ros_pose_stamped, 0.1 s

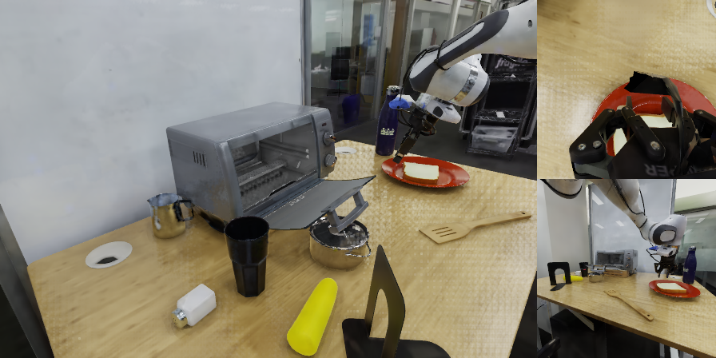R 684 -418 64, 36 13 -92, 31 -95 -2, 50. Camera 312 519 411, 66 -63 -41, -70 -72 -3
pose: {position: {x: 0.6837, y: -0.4179, z: 0.0645}, orientation: {x: -0.969, y: -0.151, z: -0.190, w: 0.038}}
gripper: {position: 0.0497}

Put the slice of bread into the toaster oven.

pose: {position: {x: 0.6890, y: -0.4242, z: 0.0333}, orientation: {x: -0.967, y: -0.171, z: -0.188, w: 0.036}}
gripper: {position: 0.0498}
